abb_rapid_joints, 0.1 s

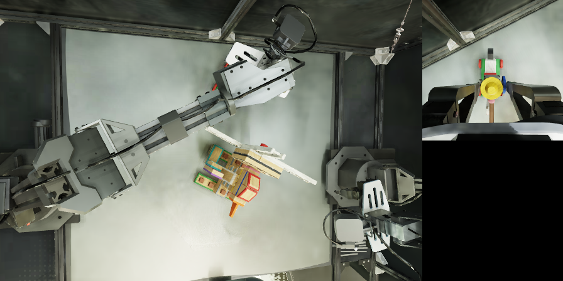R joints 8 -29 34 0 85 -1, -31 -273 198, -1 1 -100, -98 -19 1, 46. L joints 26 36 -37 12 76 -36, 292 -29 149, 28 -16 -95, -46 -89 1, 37. Camera 144 198 711, -3 -24 -97, 1 -97 24
T_ROB_R: MoveAbsJ [8.2,-29.3,34.4,-0.2,85.3,-1.1], vmax, fine, tool0;
T_ROB_R: g_MoveTo 45.7;
T_ROB_L: MoveAbsJ [25.5,35.8,-36.5,11.6,76.0,-36.1], vmax, fine, tool0;
T_ROB_L: g_MoveTo 37.1;

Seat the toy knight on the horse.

T_ROB_R: g_MoveTo 46.7;
T_ROB_L: MoveAbsJ [26.0,37.3,-36.6,11.4,75.7,-35.8], vmax, fine, tool0;
T_ROB_L: g_MoveTo 0.0;
